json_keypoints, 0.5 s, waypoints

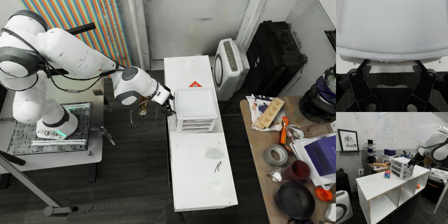R 614 3 435, 52 0 -85, -1 -100 -1, 75. Camera 559 -516 1403, 2 45 -89, 100 -6 -1
{"arm": {"points": [551.7, 3.5, 537.5, 614.8, 50.8, 435.2, 613.4, -44.6, 434.8]}}

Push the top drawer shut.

{"arm": {"points": [526.8, 1.1, 515.0, 589.5, 47.4, 412.1, 588.1, -47.4, 412.4]}}
